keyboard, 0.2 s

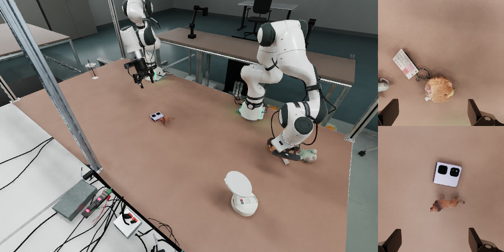R -272 609 1090, 24 95 -19, 62 0 78, 89. L 511 785 699, 17 87 46, -94 0 34, 89. Camera 892, 0 66 75, 100 0 0

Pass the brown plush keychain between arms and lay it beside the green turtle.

L> f1 x1
